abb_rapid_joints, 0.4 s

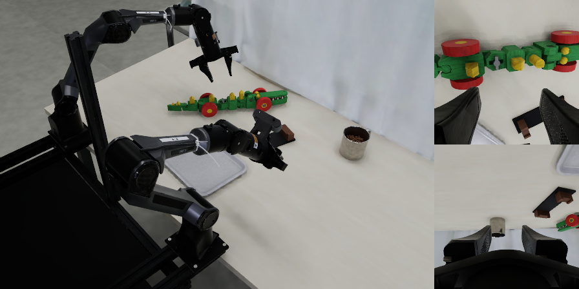R joints -18 52 -24 -1 22 2, 255 -313 179, 70 -4 -71, 6 100 0, 43. L joints -22 126 -113 -11 67 -69, 458 80 149, 18 -25 -95, 75 -59 30, 59. Camera -424 -796 967, 52 52 -68, 71 -70 0
T_ROB_R: MoveAbsJ [-18.3,51.6,-24.3,-1.4,22.2,2.2], vmax, fine, tool0;
T_ROB_R: g_MoveTo 43.4;
T_ROB_L: MoveAbsJ [-21.5,125.6,-112.6,-10.9,66.7,-69.2], vmax, fine, tool0;
T_ROB_L: g_MoveTo 59.3;

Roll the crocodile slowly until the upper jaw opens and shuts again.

T_ROB_R: g_MoveTo 44.1;
T_ROB_L: MoveAbsJ [-21.5,125.3,-113.1,-10.7,67.4,-69.7], vmax, fine, tool0;
T_ROB_L: g_MoveTo 99.4;
